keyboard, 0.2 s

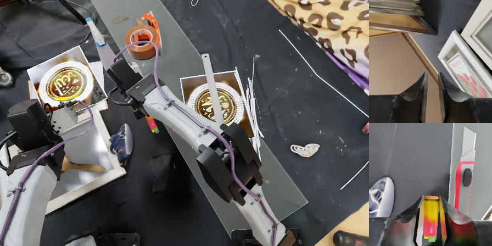R -127 698 320, -20 89 41, 87 -2 49, 21. L -446 595 203, -69 55 47, 32 82 -48, 15. Camera 762, 0 93 37, 100 0 0

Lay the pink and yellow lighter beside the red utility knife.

R> a1 f4 w1 x21
